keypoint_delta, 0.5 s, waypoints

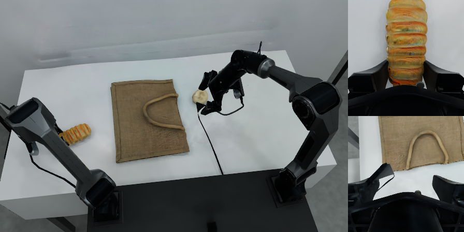R 106 835 622, -48 88 0, -2 -2 100, 99. L -447 1038 575, 30 94 16, 52 -2 -85, 54. Camera 1070, 0 83 55, 100 0 0

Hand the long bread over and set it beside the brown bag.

R500500500500500496500500505 L501510500522497466480500534
